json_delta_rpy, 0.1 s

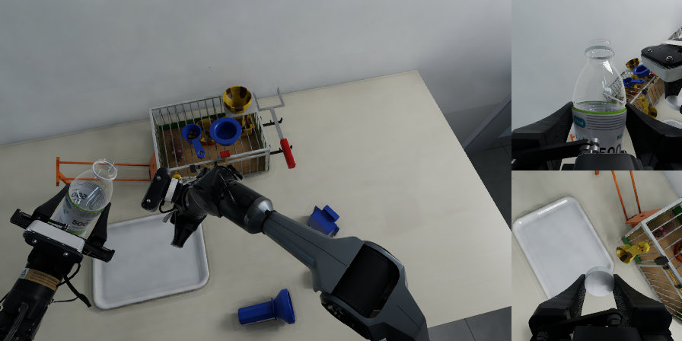R 381 48 143, 27 35 -90, 86 -50 7, 38. L 380 199 273, 90 -43 -11, -41 -73 -55, 69. Camera 68 -40 864, 46 -10 -88, -21 -98 0

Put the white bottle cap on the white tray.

{"right": {"position": {"x": 2.6, "y": 4.0, "z": -11.1}, "rotation": {"roll": -0.6, "pitch": 1.0, "yaw": -1.4}, "grip": 0.26}, "left": {"grip": 0.55}}
